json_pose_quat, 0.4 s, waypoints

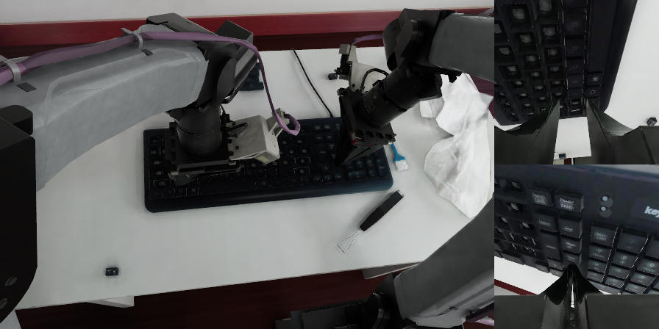R 268 -244 32, 2 34 -94, -3 -94 -34, 0. L 270 21 43, -8 -4 -100, -100 3 8, 27. Camera 45 -1 558, 40 -14 -91, -16 -98 8
{"right": {"position": [0.268, -0.244, 0.032], "rotation": [0.174, -0.985, 0.015, -0.009], "gripper": 0.000}, "left": {"position": [0.270, 0.021, 0.043], "rotation": [0.043, 0.695, -0.718, -0.014], "gripper": 0.027}}

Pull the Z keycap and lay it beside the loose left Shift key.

{"right": {"position": [0.253, -0.244, 0.018], "rotation": [0.172, -0.985, 0.018, 0.007]}, "left": {"position": [0.265, 0.022, 0.024], "rotation": [0.049, 0.692, -0.719, -0.041], "gripper": 0.026}}
